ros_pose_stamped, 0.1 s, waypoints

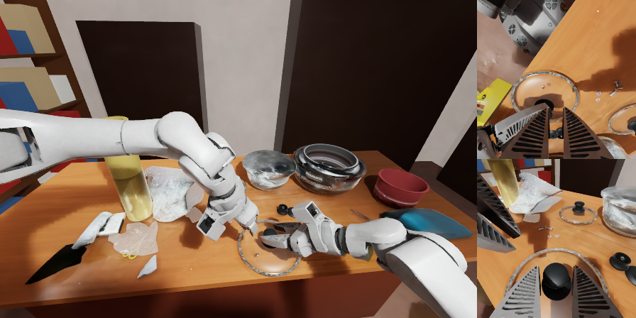R 321 -89 71, 56 55 -62, 70 -71 0, 61. L 290 -12 127, 31 -28 -91, 70 71 2, 24. Base. Camera -109 25 609, 86 0 -51, 0 -100 1
right_pose: {position: {x: 0.3211, y: -0.0888, z: 0.0709}, orientation: {x: -0.832, y: -0.342, z: -0.404, w: 0.167}}
right_gripper: {position: 0.0609}
left_pose: {position: {x: 0.2902, y: -0.0118, z: 0.1271}, orientation: {x: 0.372, y: 0.903, z: -0.072, w: 0.202}}
left_gripper: {position: 0.0245}
base: {forward: 0.0000, left: 0.0000, turn_left: 0.000}

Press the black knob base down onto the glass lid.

right_pose: {position: {x: 0.3219, y: -0.0905, z: 0.0744}, orientation: {x: -0.830, y: -0.343, z: -0.406, w: 0.169}}
right_gripper: {position: 0.0626}
left_pose: {position: {x: 0.2903, y: -0.0118, z: 0.1267}, orientation: {x: 0.372, y: 0.903, z: -0.074, w: 0.204}}
left_gripper: {position: 0.0249}
base: {forward: -0.0010, left: -0.0008, turn_left: -0.001}
